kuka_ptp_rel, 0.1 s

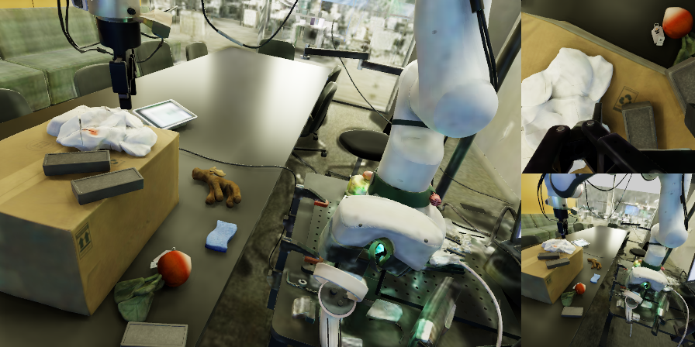R joints 9 16 2 -105 -5 121 -15, 609 100 423, -2 -6 -100, -47 88 -4, 76. Camera 190 656 678, 16 -84 -52, -95 -27 15

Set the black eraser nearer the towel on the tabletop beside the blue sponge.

PTP_REL {A1 0.58, A2 2.67, A3 0.25, A4 3.16, A5 -0.51, A6 -1.04, A7 -0.34}
